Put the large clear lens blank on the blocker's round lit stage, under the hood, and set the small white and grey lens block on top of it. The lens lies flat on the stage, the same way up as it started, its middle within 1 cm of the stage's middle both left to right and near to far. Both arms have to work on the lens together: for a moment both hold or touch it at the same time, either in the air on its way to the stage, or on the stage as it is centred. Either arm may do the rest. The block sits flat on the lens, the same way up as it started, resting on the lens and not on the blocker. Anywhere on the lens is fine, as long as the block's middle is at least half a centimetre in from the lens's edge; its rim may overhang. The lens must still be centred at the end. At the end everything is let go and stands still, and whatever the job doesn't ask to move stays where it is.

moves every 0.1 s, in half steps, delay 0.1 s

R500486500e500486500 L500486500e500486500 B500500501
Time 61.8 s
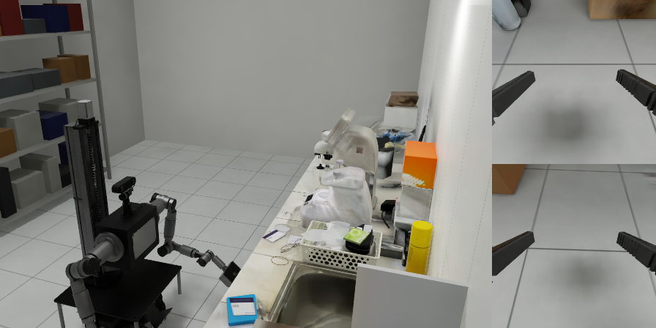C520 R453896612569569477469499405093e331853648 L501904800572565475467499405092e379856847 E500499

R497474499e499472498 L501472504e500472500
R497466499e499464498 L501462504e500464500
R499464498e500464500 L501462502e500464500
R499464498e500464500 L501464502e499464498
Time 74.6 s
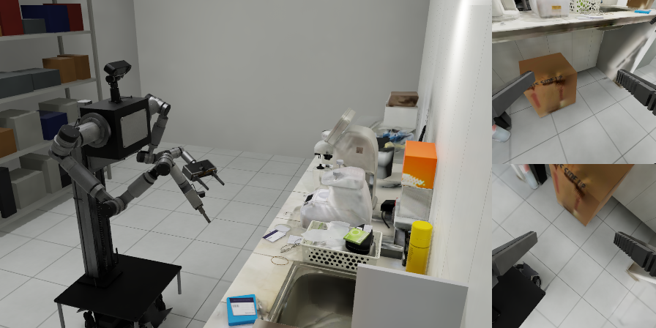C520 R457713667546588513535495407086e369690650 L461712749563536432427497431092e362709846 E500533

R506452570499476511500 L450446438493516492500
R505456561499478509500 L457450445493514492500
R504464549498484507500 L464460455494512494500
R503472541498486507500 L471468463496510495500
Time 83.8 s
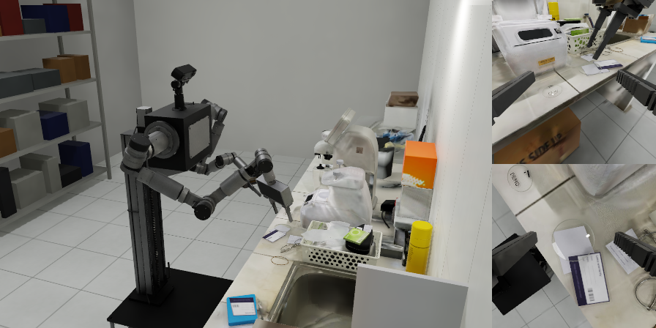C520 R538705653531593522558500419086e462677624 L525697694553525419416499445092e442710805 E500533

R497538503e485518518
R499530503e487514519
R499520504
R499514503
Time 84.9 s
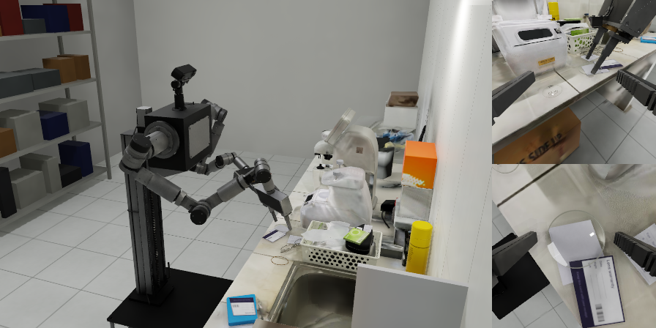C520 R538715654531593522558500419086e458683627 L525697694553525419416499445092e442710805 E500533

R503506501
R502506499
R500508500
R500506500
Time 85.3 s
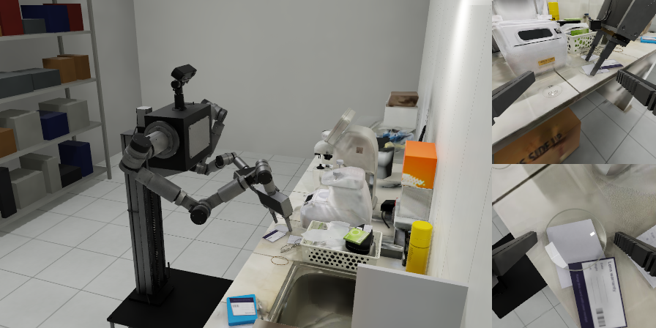C520 R538717654530593521558500419086e458683627 L525697694553525419416499445092e442710805 E500533

R500506500
R500508500
R500506500
R500506500
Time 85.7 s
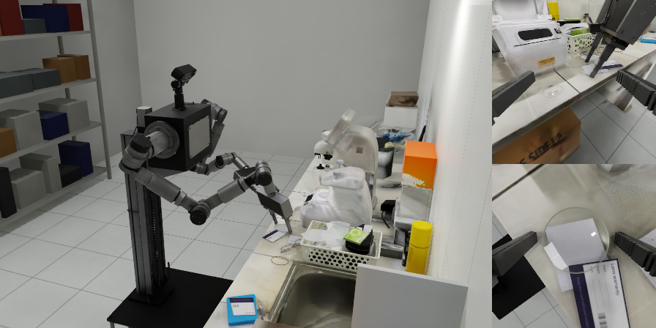C520 R538718654530593522558500419086e457683627 L525697694553525419416499445092e442710805 E500533

R500506500e494504513
R500504500e496504512
R500500500
R500500500
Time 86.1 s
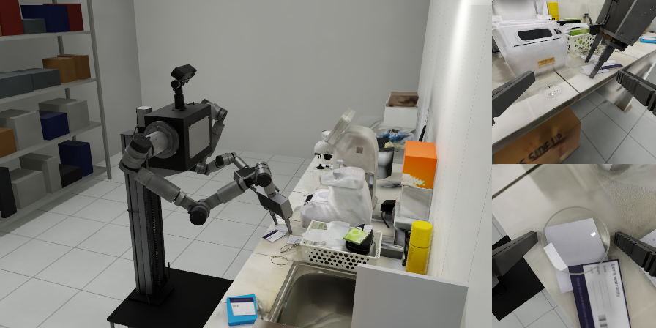C520 R538719654530593522558500419085e457684629 L525697694553525419416499445092e442710805 E500533

R498500501
R498498501
R497496499
hold
R500500500500500500495
R500500500500500500495
R499500498500500500489
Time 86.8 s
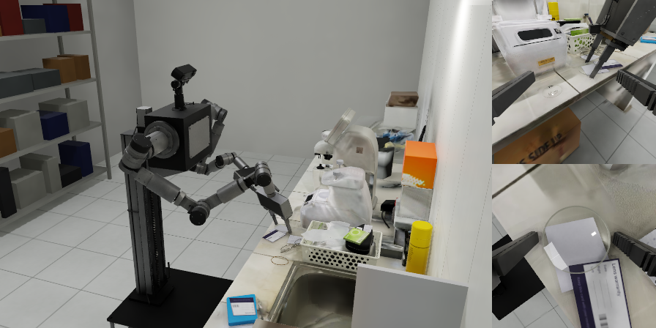C520 R538719654530593522558500419082e457684629 L525697694553525419416499445092e442710805 E500533

R500500500500500500489
R500498500500500500489
R500498500500500500489
R500500500500500500489
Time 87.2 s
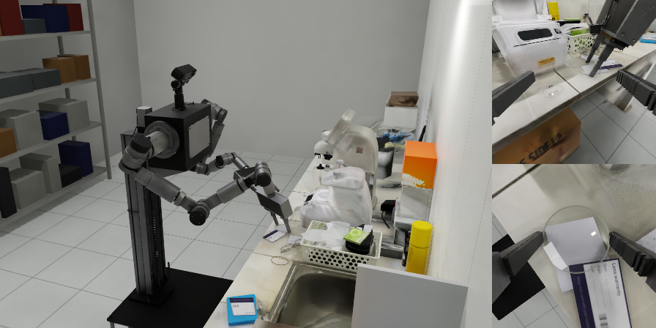C520 R538719654530593522558500419072e457684629 L525697694553525419416499445092e442710805 E500533

R500500500500500500495
R500500500500500500495
R500500500500500500495
R500498500500500500505
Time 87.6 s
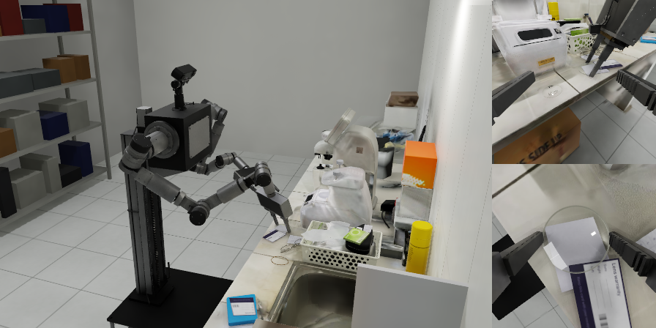C520 R538719654530593522558500419072e457684629 L525697694553525419416499445092e442710805 E500533

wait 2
R500492500
R500484500
R501472502
R502464506
R506458523501504497500
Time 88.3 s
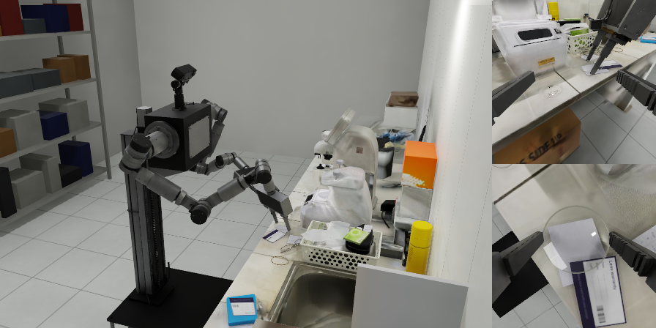C520 R538715654530593521559500419072e458682629 L525697694553525419416499445092e442710805 E500533

R509458539503508497500
R511462545505508496500 L504502488
R510466543505508496500 L510506478
R507472535503506497500 L516508465
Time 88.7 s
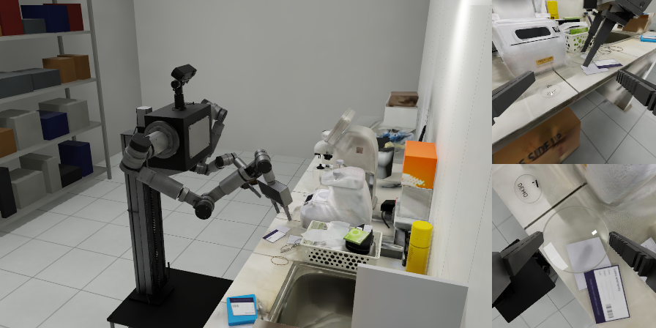C520 R539707662533592522554501416072e461679634 L525698693552526419416500446092e443710804 E500533

R507478527e504488532 L521512455501500502500
R504484520502502499500e501492527 L526514445
R503490516 L529512440
R500496506 L529506446
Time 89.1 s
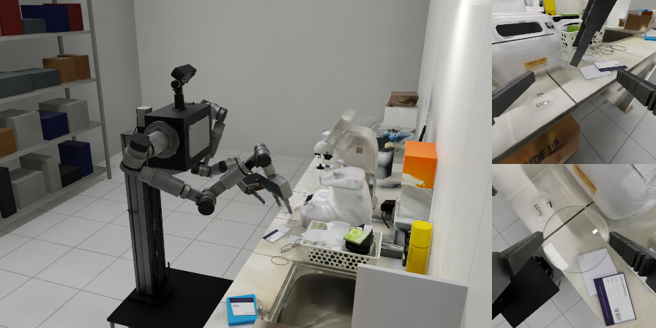C520 R541703667535591523552501415072e462677639 L530701683552526419416500446092e447710796 E500533

R501498502 L527502453500502500500
L526500458
L526498458e515490455
L525498462e511490456
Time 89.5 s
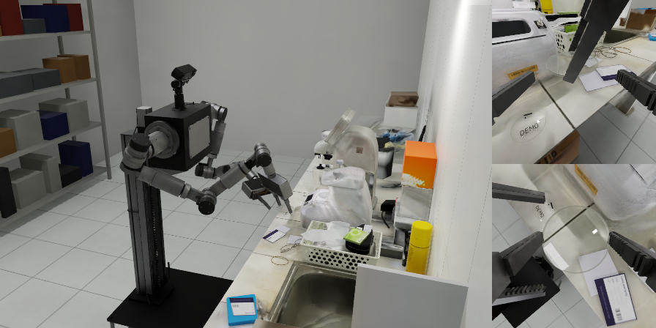C520 R541703667535591523552501415072e462676639 L535702673551527419415500447092e454709787 E500533

Re496502512 L522496465
Re494502515 L518496473
L516496478
L511498484
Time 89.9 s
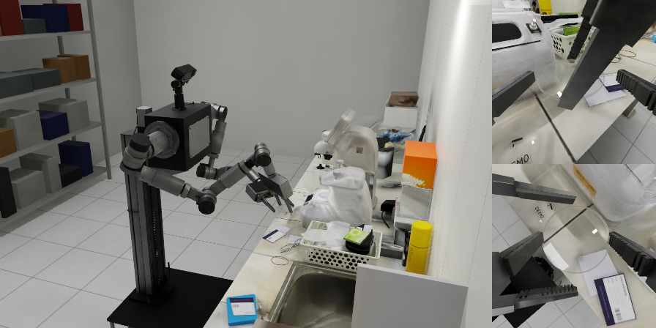C520 R541702667535591523552501414072e462676641 L539702667551527418415500447092e456707781 E500533

L507498489
L503498495
hold
hold
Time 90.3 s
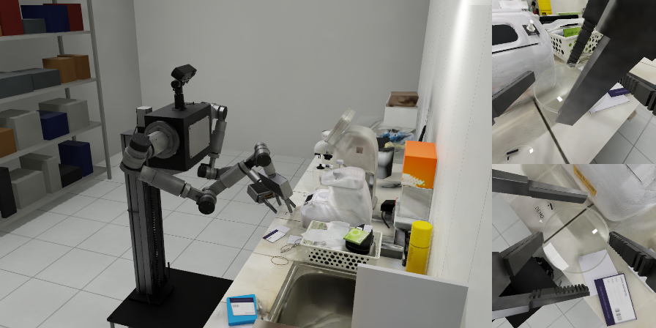C520 R541702667535591523552502414072e462676641 L541702664551527418415500447092e458706779 E500533

hold
L503498503
L504498507
L506500506
L503500503500500500495
L500500500500500500495
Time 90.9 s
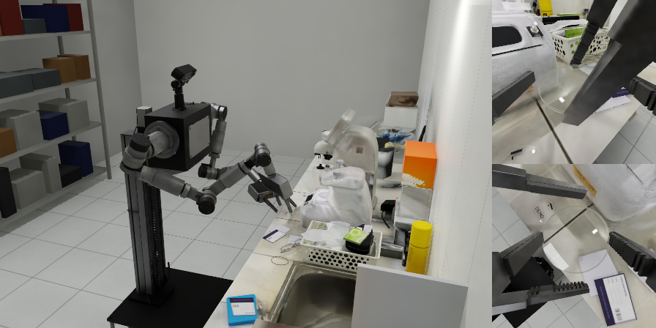C520 R541702667535591523552502414072e462676641 L542702665551526418415499447092e458707779 E500533

L500500500500500500489
L500498500500500500489
L500498500500500500489
L500500500500500500489
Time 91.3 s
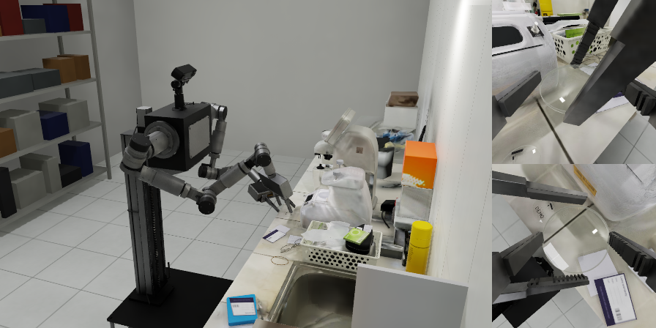C520 R541702667535591523552502414072e462676641 L542702665552526418416499447078e458707779 E500533

L500500500500500500489
L500500500500500500489
L500500500500500500495
L500500500500500500495
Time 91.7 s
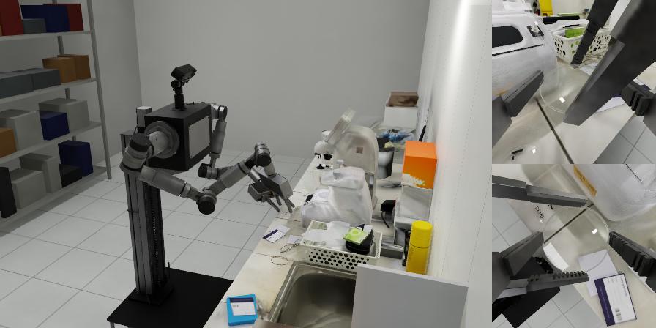C520 R541702667535591523552502414072e462676641 L542702665552526418416499447072e458707779 E500533

L500498500500500500495
L500498500500500500505
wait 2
R500498500500502500514
R500498500499502498512
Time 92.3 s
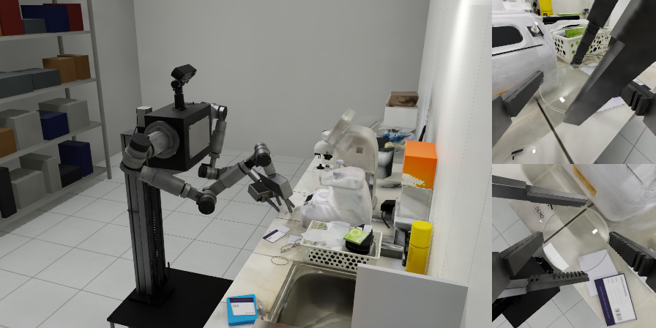C520 R541702667535591523552501414074e462676641 L542702665552526418416499447072e458707779 E500533

R500500500499500498507
hold
hold
hold
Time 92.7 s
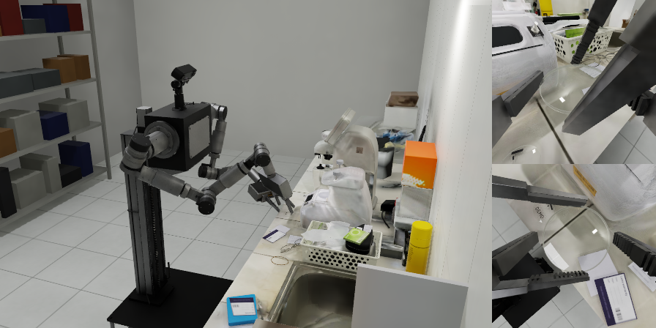C520 R541702667535591522551501414084e461676641 L542702665552526418416499447072e458707779 E500533

R500488500
R500476500
R499464496
R496456493
R481466466
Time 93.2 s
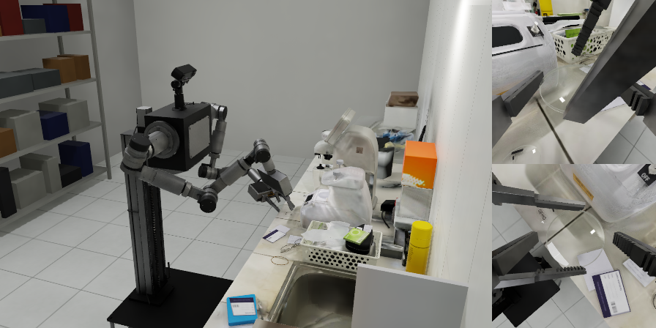C520 R541697667535591522552501414084e463675640 L542702665552526418416499447072e458707779 E500533

R468478441
R461490424
R458494421
R459496427e490516470 L508490510500496500500
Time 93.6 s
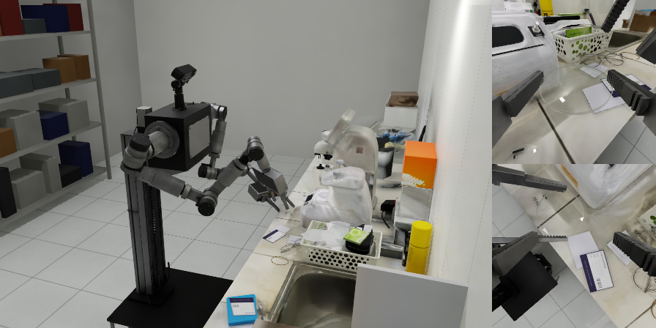C520 R534693655536591522552501414084e463676634 L542702665552526418416499446072e458707779 E500533

R464496434e491512473 L515482520500492500500
R471496449 L523468532500490500500
R475496456 L531458543500486500500
R484498470 L538450551500484500500
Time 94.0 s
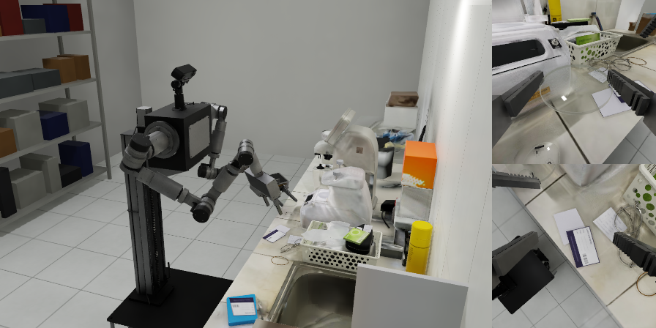C520 R527692642535591522552501414084e461678628 L546696670557526422419500441072e458706778 E500533

R489500480 L539444555498482501500
R495500491 L543446553497482499500
L544448551499482498500
L547462529500484500500
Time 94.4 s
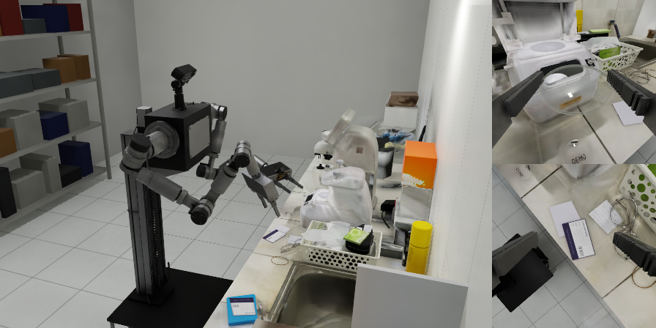C520 R525692639535591522551501414084e461679626 L553687680565525428426499433072e456705775 E500533

L551470507500486500500
L551486483500490500500
L555494467500492500500e547482476
L557498461500494500500e555482480
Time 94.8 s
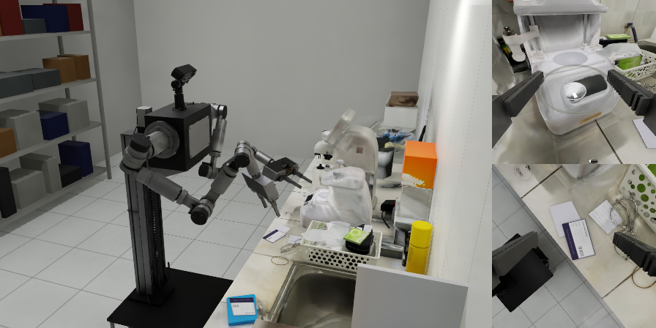C520 R525692639535591522551501414084e461679626 L565682682572526436434499425072e461701766 E500533

L558496460499494498500
L552496460499494498500
L549496463499494498500
L539496471e546482491
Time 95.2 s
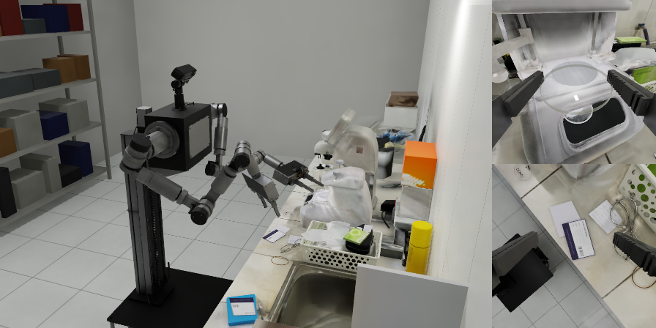C520 R525692639535591522551501414084e461679626 L576682674575526439437500422072e469697761 E500533

L531496477500496500500e547488503
L523498486
L515496489
L506498494
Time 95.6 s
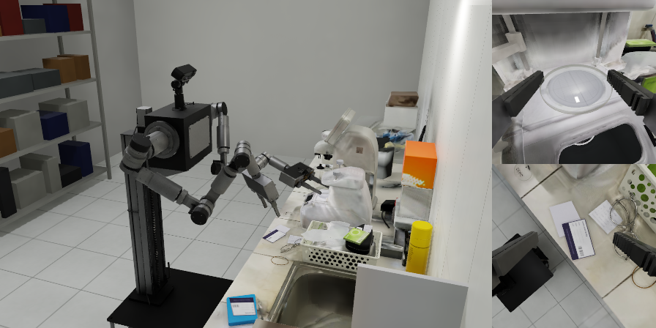C520 R525692639535591522551501414084e461679626 L583682669577526441439500420072e477694760 E500533

Re501498510 Le510500505
Re501498510 Le509502508
hold
hold
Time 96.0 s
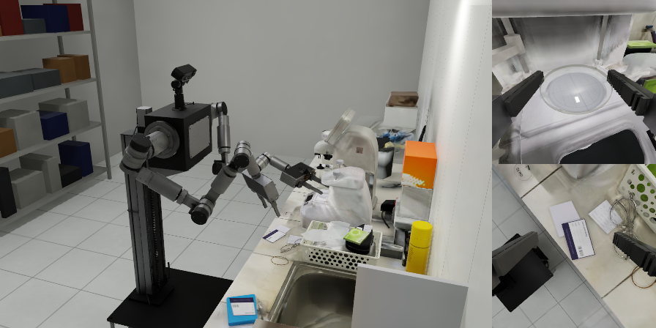C520 R525692638536591522552501414084e461679627 L583682669577525441440500420072e478693760 E500533

hold
L504502499
L505504496
L504506494
L504504494e518500511
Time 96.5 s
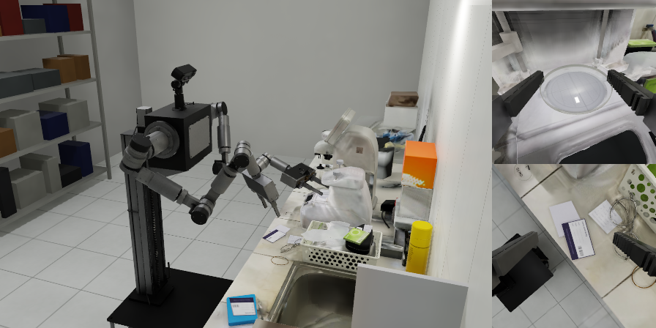C520 R525692638536591522552501414084e461679627 L584683668577526441439500420072e479693760 E500533

L505504496e521502514
L506504498
L503506497
L503504497
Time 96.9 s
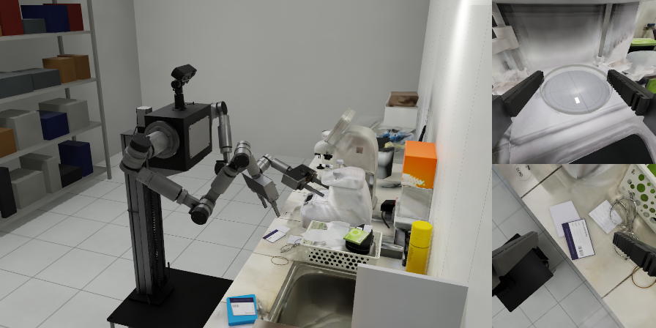C520 R525692638535591522552501414084e461679627 L585684667577526442440499420072e482693761 E500533

L501506497
L501506497e512502511
L500506500e515502514
L501506502
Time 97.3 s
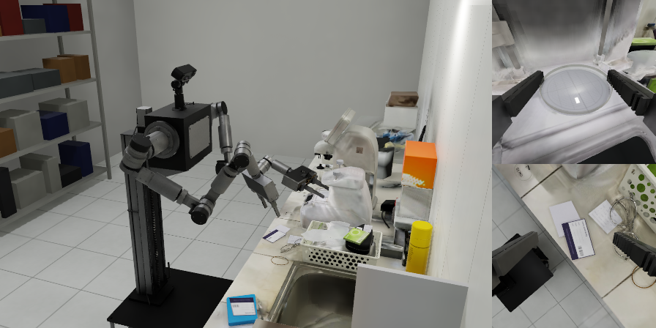C520 R525692638535591522551501414084e461679627 L585685667577525441439499420072e483693762 E500533

L501510502
L500508500
L500506500
L500508500
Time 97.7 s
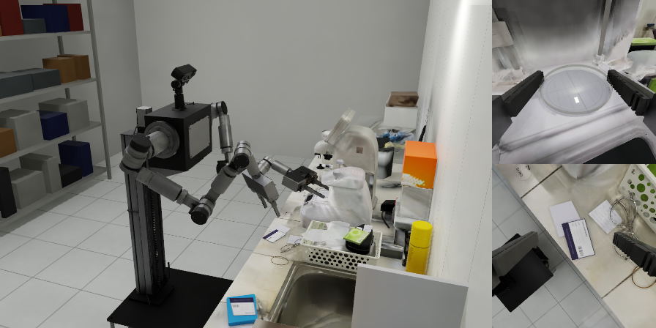C520 R525692638535591522551501414084e461679627 L585685666577524441439500421072e484693763 E500533

L500506500
L500500500
hold
hold
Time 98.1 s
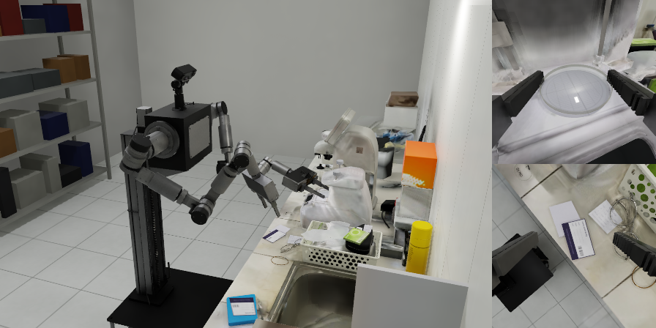C520 R525692638535591522552501414084e461679627 L585685666577524441439500421072e483693763 E500533

hold
L500502500500500500514
L500500500500500500508
hold
hold
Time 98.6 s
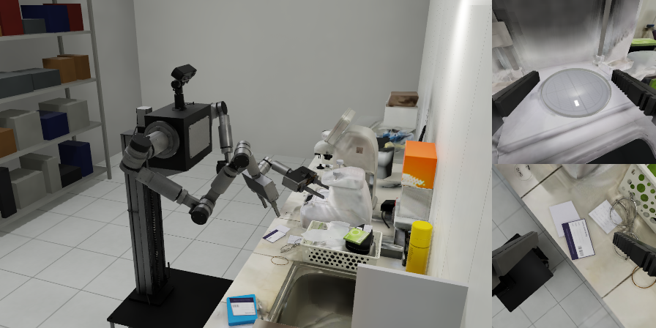C520 R525692638535591522552501414084e461679627 L585685666577524441439500421081e483693763 E500533

hold
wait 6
L498492501
L497486503
L492478507
